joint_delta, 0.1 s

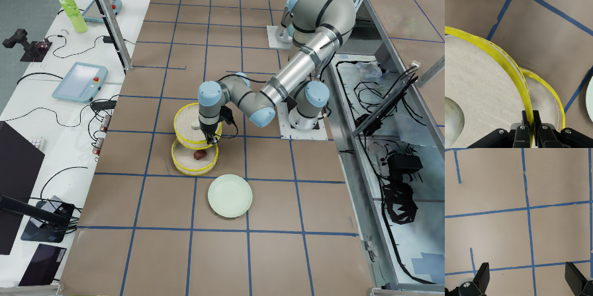R joints 92 -90 89 -91 -90 7, 496 -223 339, 0 0 -100, -9 -100 0, 89. L joints -50 -101 -106 -61 90 -170, 499 608 151, 0 0 -100, -49 87 0, 8. Camera 469 1130 1012, -3 -49 -87, -100 -2 5

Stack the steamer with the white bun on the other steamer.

L561460539501501405492
